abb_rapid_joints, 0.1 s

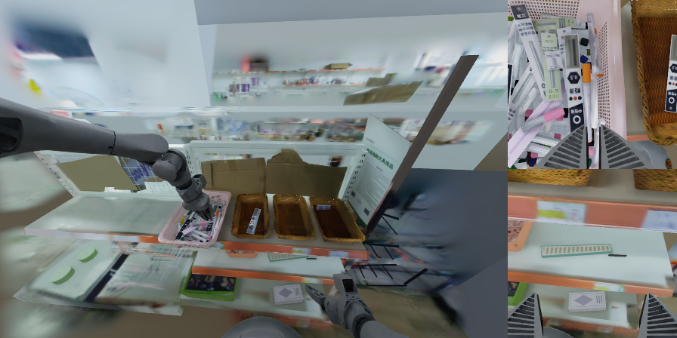R joints -107 -1 3 -142 1 -45 2, 300 -245 -35, 64 0 -77, 1 -100 0, 119. L joints -70 52 144 -101 -144 38 27, 520 233 128, 18 -15 -97, -12 -98 12, 13. Base. Camera 54 24 676, 85 -1 -52, -2 -100 -1
T_ROB_R: MoveAbsJ [-107.2,-1.1,2.9,-141.7,1.4,-44.7,1.9], vmax, fine, tool0;
T_ROB_R: g_MoveTo 118.6;
T_ROB_L: MoveAbsJ [-70.1,52.2,144.2,-101.4,-143.9,38.0,26.6], vmax, fine, tool0;
T_ROB_L: g_MoveTo 12.9;
Set_base [0.0,0.0,0.0];

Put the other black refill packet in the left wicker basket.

T_ROB_L: MoveAbsJ [-68.9,52.8,144.3,-100.4,-143.0,38.0,24.7], vmax, fine, tool0;
T_ROB_L: g_MoveTo 32.0;
